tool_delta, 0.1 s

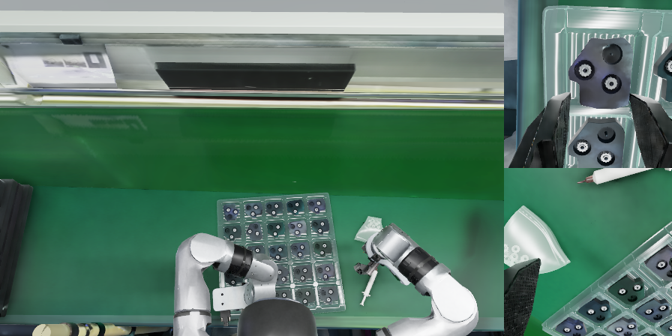R 266 969 166, 0 100 0, -68 0 -73, 82. L -38 1038 71, -25 97 -2, -9 -1 100, 38. Camera 1057, -1 93 37, 100 1 0

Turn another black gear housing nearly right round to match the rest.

R500500500500500500501 L502499486500499499501
